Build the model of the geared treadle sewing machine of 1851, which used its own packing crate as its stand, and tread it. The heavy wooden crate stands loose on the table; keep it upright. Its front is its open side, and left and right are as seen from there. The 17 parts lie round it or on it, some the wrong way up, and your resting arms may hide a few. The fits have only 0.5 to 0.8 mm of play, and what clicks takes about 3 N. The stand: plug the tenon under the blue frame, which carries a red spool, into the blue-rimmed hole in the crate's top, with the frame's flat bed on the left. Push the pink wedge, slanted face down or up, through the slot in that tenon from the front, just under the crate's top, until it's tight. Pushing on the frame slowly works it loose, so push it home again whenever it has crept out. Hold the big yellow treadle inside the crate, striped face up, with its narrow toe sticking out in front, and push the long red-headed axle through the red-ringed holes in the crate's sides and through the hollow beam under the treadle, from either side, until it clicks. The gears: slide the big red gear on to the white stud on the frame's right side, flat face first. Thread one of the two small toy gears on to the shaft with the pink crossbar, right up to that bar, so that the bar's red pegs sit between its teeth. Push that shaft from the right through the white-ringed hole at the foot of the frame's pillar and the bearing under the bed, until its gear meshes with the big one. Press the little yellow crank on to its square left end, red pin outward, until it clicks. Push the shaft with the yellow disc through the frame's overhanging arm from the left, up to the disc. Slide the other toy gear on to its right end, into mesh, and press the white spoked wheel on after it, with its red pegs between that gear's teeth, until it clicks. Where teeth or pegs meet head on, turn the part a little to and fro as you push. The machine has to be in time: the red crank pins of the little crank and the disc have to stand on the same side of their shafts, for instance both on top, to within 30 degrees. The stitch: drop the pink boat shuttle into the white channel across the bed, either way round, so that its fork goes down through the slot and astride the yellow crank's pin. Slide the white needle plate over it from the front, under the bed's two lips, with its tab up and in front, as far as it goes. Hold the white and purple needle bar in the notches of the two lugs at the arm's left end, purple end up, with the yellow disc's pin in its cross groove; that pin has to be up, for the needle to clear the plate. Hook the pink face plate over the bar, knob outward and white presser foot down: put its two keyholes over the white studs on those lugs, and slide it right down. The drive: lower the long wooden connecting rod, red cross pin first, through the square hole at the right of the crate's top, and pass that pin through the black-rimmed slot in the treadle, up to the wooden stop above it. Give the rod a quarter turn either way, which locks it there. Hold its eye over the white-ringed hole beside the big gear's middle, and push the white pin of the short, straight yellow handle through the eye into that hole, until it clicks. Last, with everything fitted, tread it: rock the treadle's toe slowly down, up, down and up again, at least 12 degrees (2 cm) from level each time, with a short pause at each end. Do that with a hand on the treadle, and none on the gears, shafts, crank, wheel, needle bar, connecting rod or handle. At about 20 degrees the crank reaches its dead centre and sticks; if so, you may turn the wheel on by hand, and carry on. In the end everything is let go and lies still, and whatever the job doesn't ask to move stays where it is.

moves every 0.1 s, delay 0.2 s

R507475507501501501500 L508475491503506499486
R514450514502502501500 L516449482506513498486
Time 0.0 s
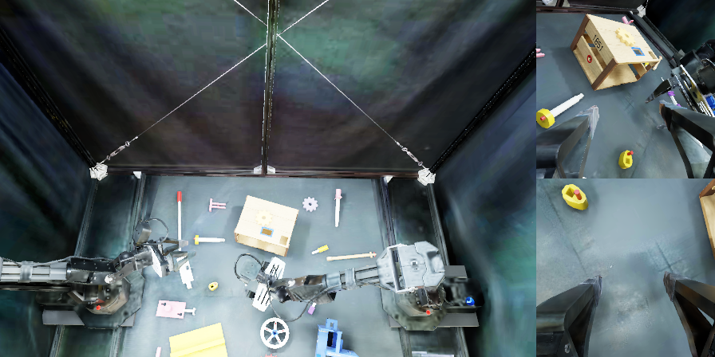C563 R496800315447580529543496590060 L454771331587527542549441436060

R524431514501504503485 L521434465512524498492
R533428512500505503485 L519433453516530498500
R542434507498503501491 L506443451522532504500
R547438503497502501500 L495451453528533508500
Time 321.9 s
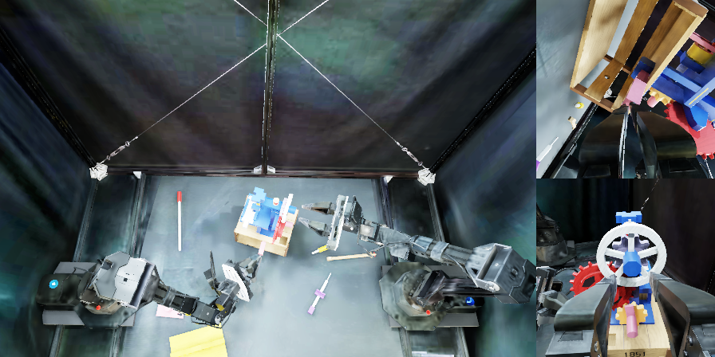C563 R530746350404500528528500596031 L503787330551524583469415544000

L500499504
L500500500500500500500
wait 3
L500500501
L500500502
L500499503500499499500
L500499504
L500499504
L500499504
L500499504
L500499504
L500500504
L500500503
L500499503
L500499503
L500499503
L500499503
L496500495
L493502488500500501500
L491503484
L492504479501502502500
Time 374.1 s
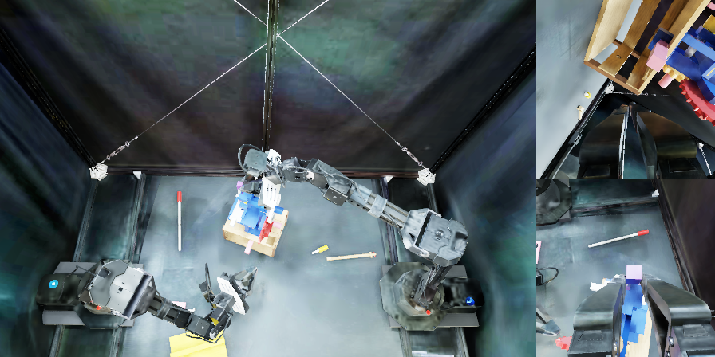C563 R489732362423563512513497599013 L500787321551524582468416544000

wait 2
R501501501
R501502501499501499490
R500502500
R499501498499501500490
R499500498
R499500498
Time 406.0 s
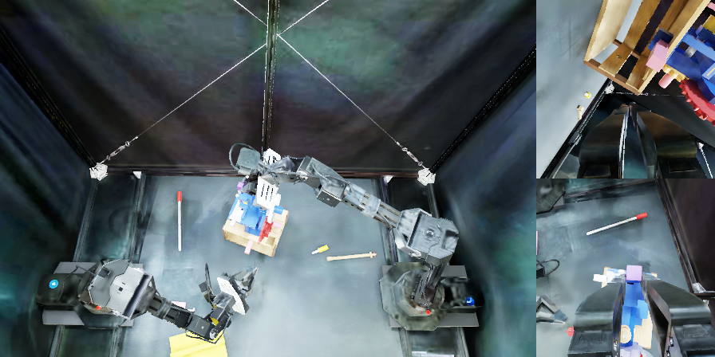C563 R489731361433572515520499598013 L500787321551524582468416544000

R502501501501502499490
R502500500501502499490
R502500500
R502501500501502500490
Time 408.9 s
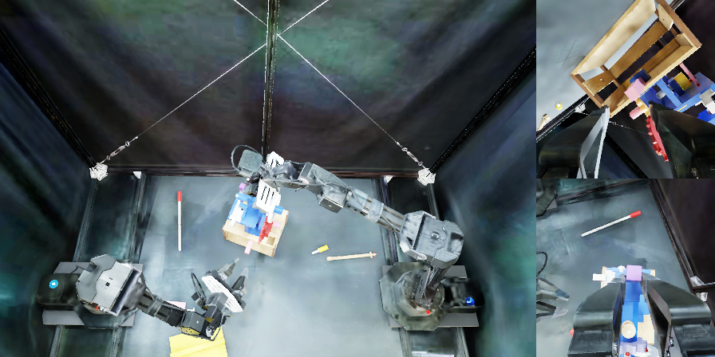C563 R491731360434572520526497597013 L488786324533536587436441549038

L458502506479468478500
L459503501479467478500
L460503498480467478500
L462505495480466479500
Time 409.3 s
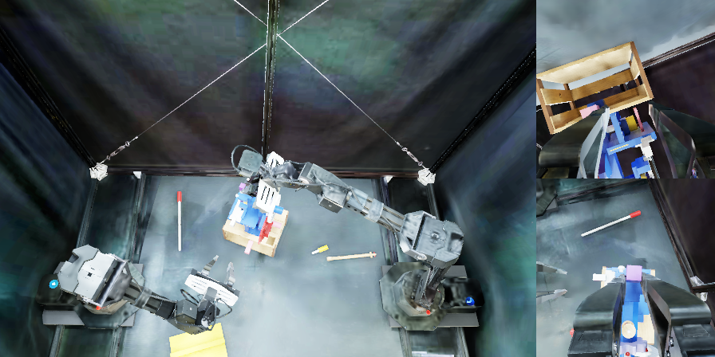C563 R491731360434572520526497597013 L474786326513553584408475530038

L464506491480466479500
L464506487481464480500
L465506484481463481500
L466506481481462483500
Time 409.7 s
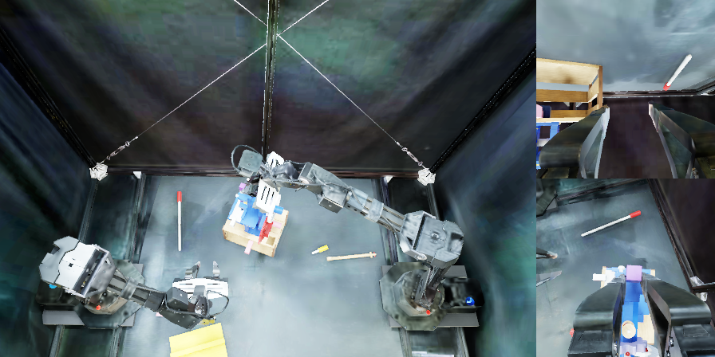C563 R491731360434572520526497597013 L461787323498570571400505493038

L468506479482462484500
L470505474482461485500
L471506471482461486500
L473506468482460488500
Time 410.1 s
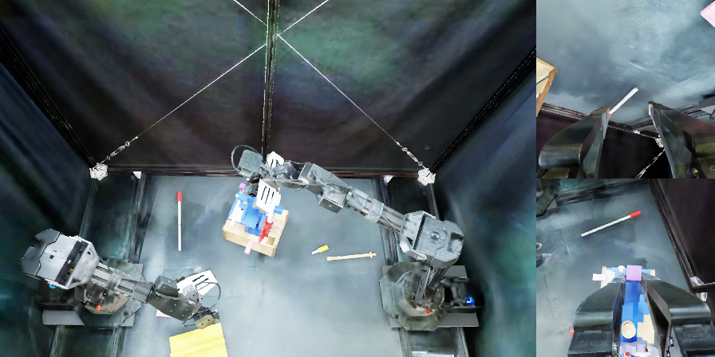C563 R491731360434572520526497597013 L450788315487585551417519447038

L476506466481460489500
L478507464482460491500
L481509464482461493500
L485515469486470496500
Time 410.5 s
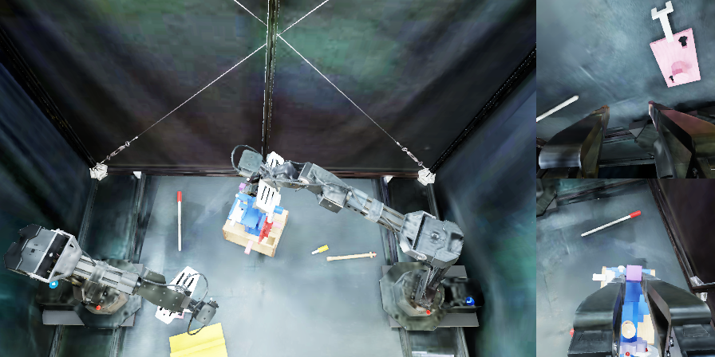C563 R491731360434572520526497597013 L441789304484596524455515412038

L489520474489478498500
L493515484493488500500
L497509493497494500500
L499505498499497501500
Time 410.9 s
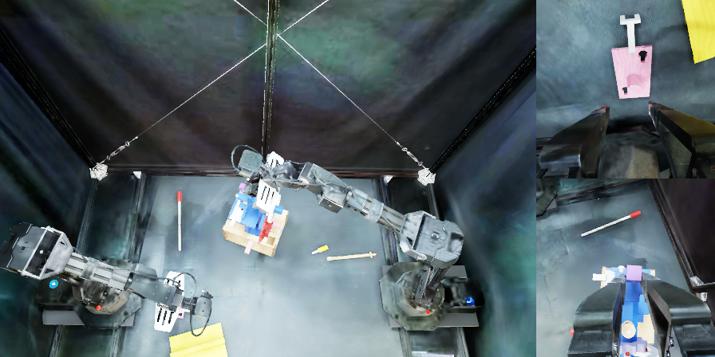C563 R491731360434572520526497597013 L436794294485599504486502401038

L500504499500497501500
L500503499
L500503499
L500502500
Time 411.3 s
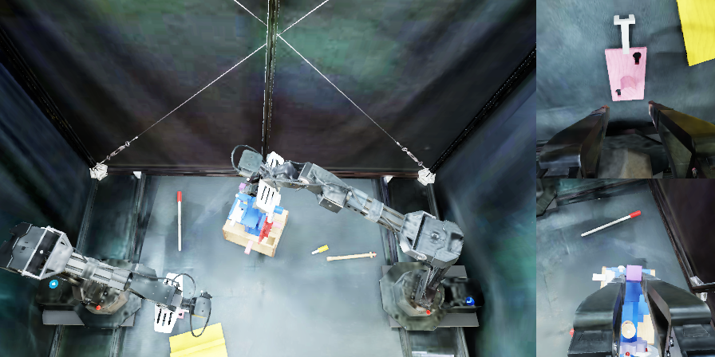C563 R491731360434572520526497597013 L436795293485599502489500401038

hold
hold
hold
hold
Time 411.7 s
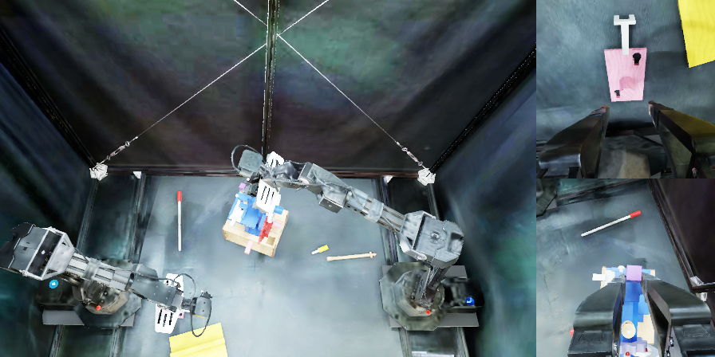C563 R491731360434572520526497597013 L436795292484599501490500400038

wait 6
L498509500
L496515499500501501500
L495518499
L495516499
L496513499500501501500
L497511499
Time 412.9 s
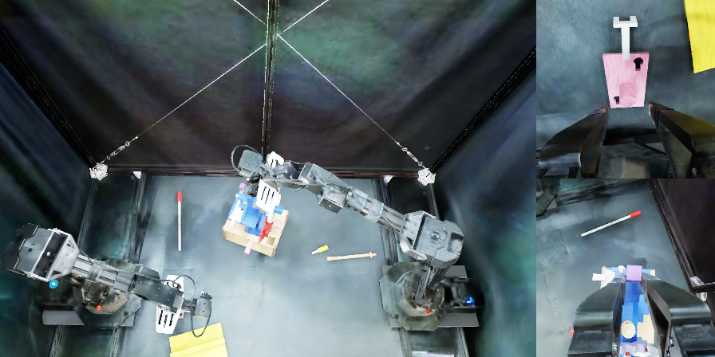C563 R491731360434572520526497597013 L435800292484599501491500400038

L497507499
L497507499
L498507500
L498508501500501500500
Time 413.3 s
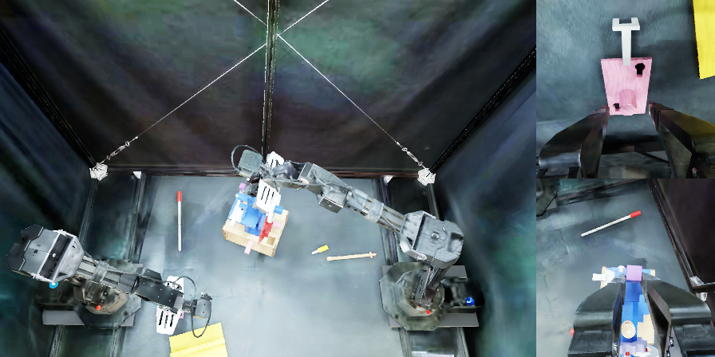C563 R491731360434572520526497597013 L435803292483599501491500400038

L498508501
L498505501
L498503501
L498502501
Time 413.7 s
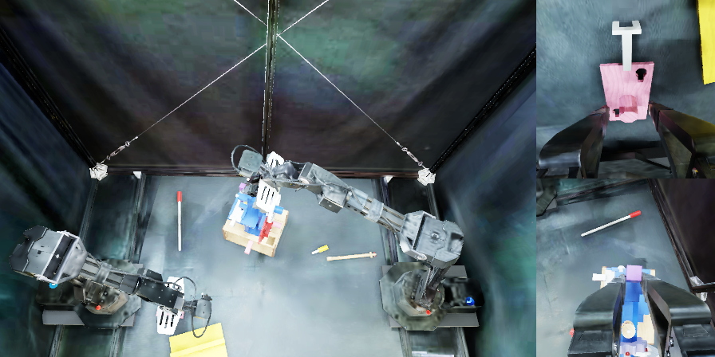C563 R491731360434572520526497597013 L435805292484599501491500400038

L497501500
L497501500
L498501501
hold
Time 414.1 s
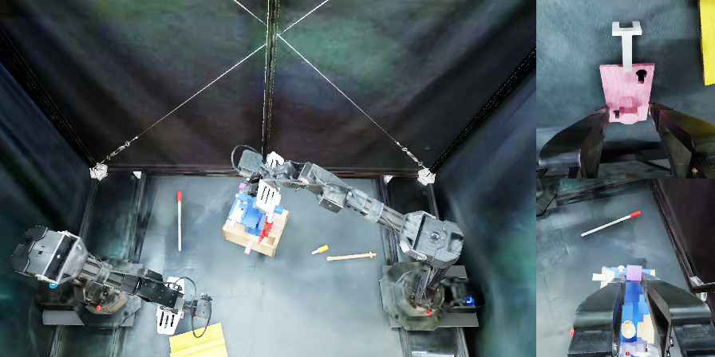C563 R491731360434572520526497597013 L434806292484599501491500400038

hold
hold
hold
hold
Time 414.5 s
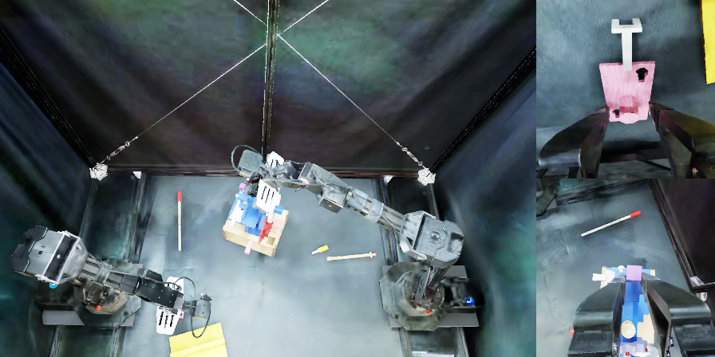C563 R491731360434572520526497597013 L434806293483599501490500400038

hold
L500500500500500499471
L500500500500500500471
L500499499500500500483
L500499500500500500492
L500499500500500500492
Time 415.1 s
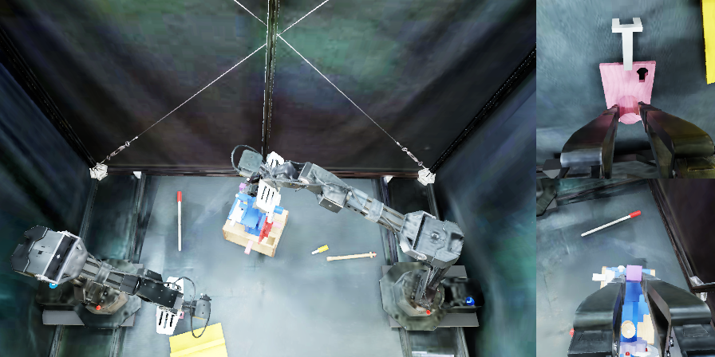C563 R491731360434572520526497597013 L434806293483599501490500400017

L501500500500500500492
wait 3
L505481499499494499490
L510462499497489498490
L516446494492475501490
L517440489488464504490
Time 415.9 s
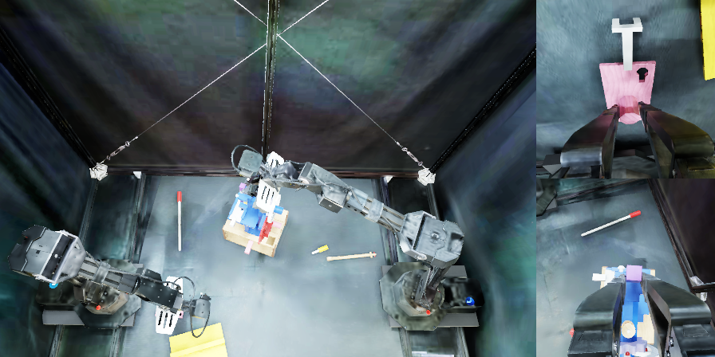C563 R491731360434572520526497597013 L434803293483599500493499400017

L519439486484458507490
L520441485482458507490
L524441487480459509490
L527441488478461510490
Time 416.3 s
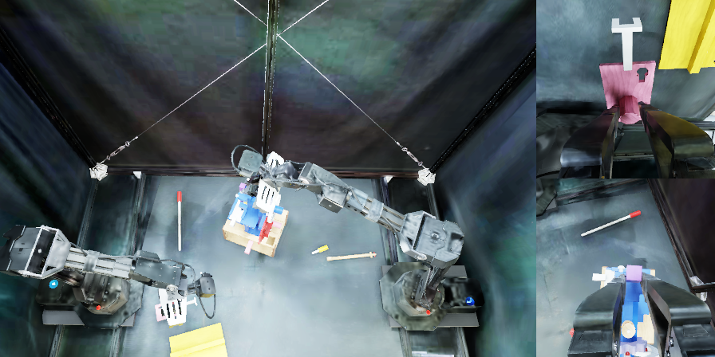C563 R491731360434572520526497597013 L439783289481596479535487407017

L531437493476462510490
L533434497474463510490
L534432506471465509490
L535432513469467508490
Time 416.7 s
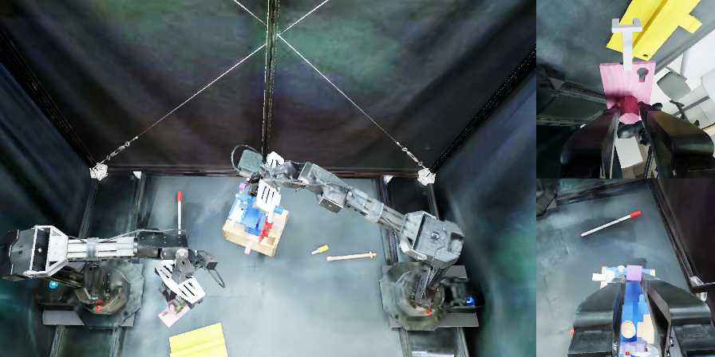C563 R491731360434572520526497597013 L448763286488584447577474441017

L537438525467469505490
L538443534465470503490
L537456547464470501490
L535467556463471499490
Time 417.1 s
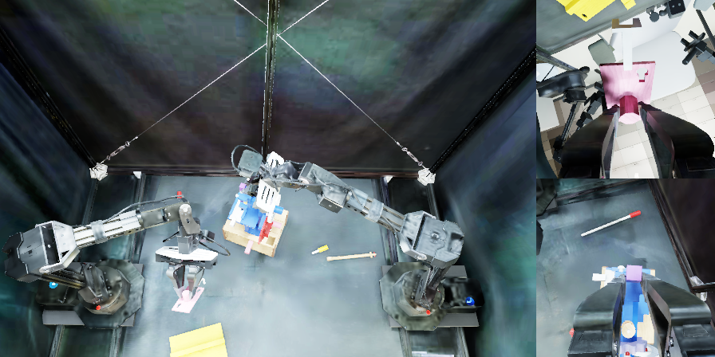C563 R491731360434572520526497597013 L460742292508558419595470489017

L532481565467470496490
L530490570470470493490
L523500573473470493490
L518505574475470493490
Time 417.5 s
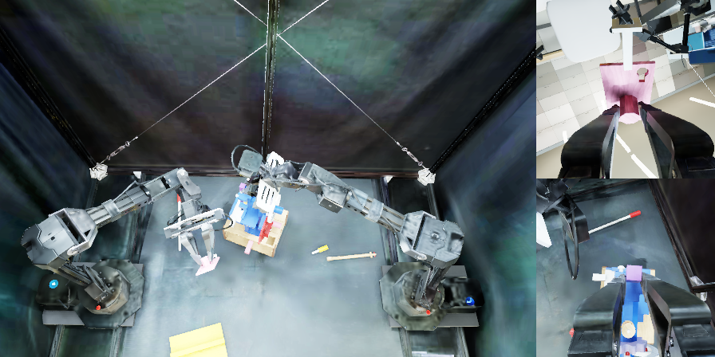C563 R491731360434572520526497597013 L471733312541522411590474535017

L511508575477469493490
L507511575478469492490
L503512574480470492490
L500514573481470493490
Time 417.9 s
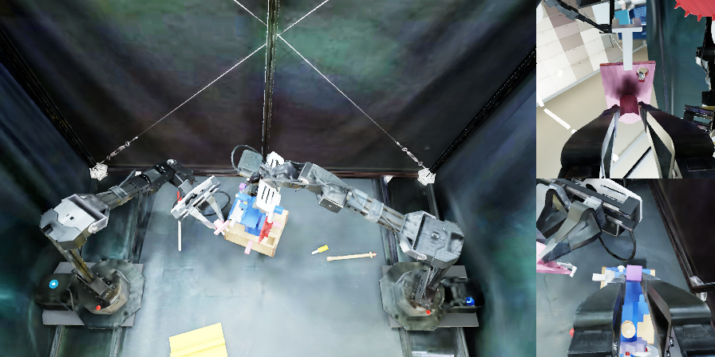C563 R491731360434572520526497597013 L477736338571494430569483571017

L507513556485475495490
L514511539488481496490
L512505518492490497490
L507501505496496498490
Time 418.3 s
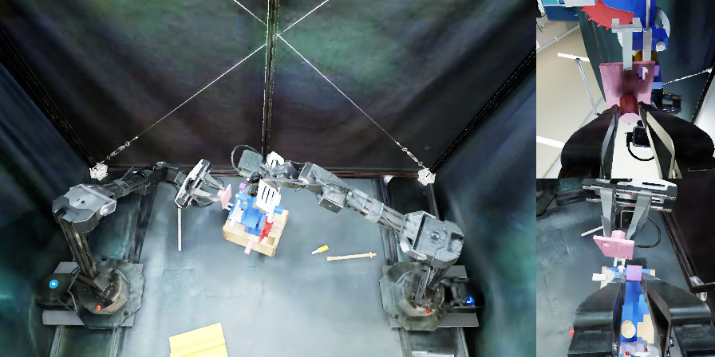C563 R491731360434572520526497597013 L478741361589478460540496591017

L502498500
L501498499
L501498499
L501497498
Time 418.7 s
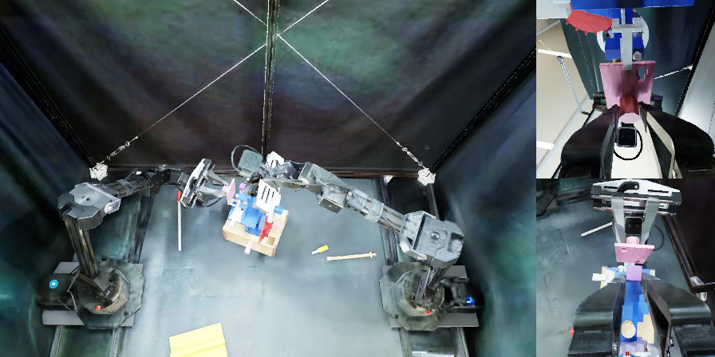C563 R491731360434572520526497597013 L480743364591475466535499594017

L501497499
L500498499
hold
hold
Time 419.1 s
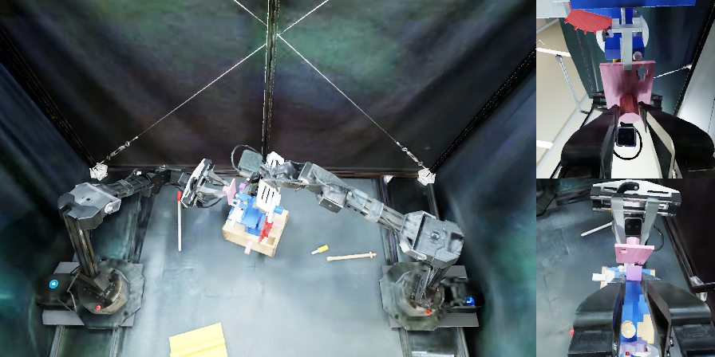C563 R491731360434572520526497597013 L480743364591474466535500594017

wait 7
L503500498
L506500497500499500490
L507499497
L507499497
L506498498
L504499498
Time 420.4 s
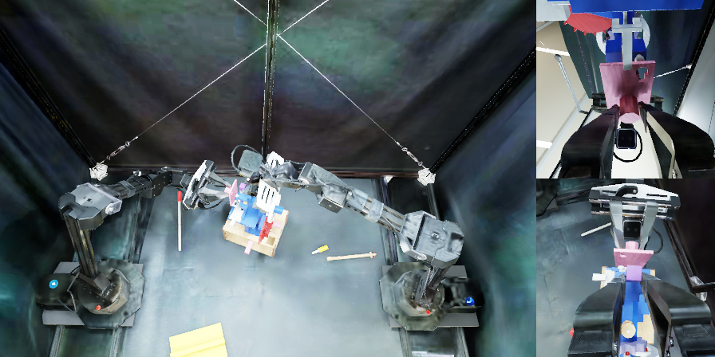C563 R491731360434572520526497597013 L482743363591474467534500594017

L503499499
L501498500
hold
hold
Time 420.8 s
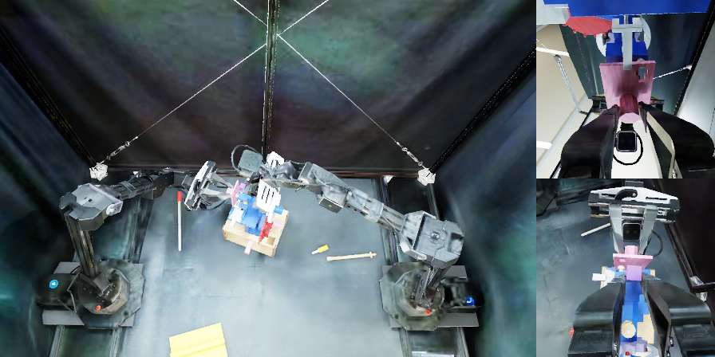C563 R491731360434572520526497597013 L483743363591474467534500594017

hold
hold
L501498500
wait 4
L502500499
L503500499501500499490
L503499499
L503499499
L503500500
L504500500
